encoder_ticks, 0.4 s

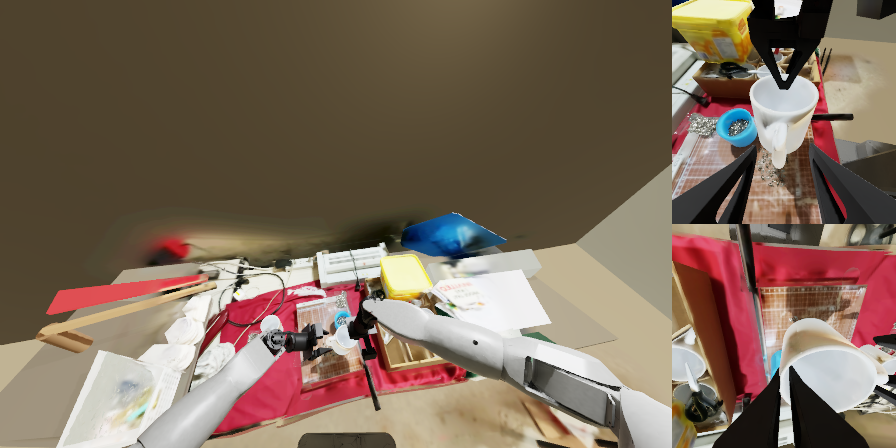R joints -36 -33 78 91 61 39 57, 430 -18 204, -2 17 -99, -19 97 17, 9. L joints 2 40 -41 -88 12 -2 41, 408 87 201, 17 -83 -53, -98 -20 1, 55. Torso joints -36. Base. Camera 154 59 1031, 74 0 -67, 0 -100 0
1636,1668,2932,3086,2740,2487,2702,9,2066,2509,1584,1041,2181,2030,2517,55,-36,0,0,2048

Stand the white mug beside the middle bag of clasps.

1636,1668,2932,3086,2740,2487,2702,0,2069,2499,1579,1049,2176,2030,2515,57,-36,0,0,2048
